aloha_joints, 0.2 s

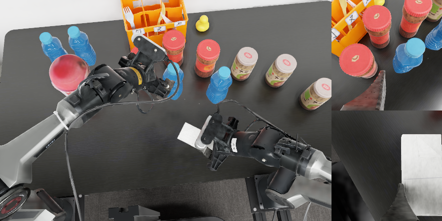R joints 50 54 -23 6 31 -11, 131 -124 109, 29 44 -85, 84 -55 0, 49. L joints -47 88 -72 3 37 -5, 301 -9 206, 43 -44 -79, -72 -70 -1, 87. Camera -46 -5 895, 34 -2 -94, -11 -99 -1
[-0.814, 1.544, -1.259, 0.055, 0.651, -0.094, 0.87, 0.879, 0.940, -0.407, 0.098, 0.544, -0.196, 0.49]

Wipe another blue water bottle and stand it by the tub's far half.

[-0.825, 1.557, -1.261, 0.040, 0.667, -0.091, 0.88, 0.879, 0.940, -0.407, 0.098, 0.544, -0.196, 0.34]
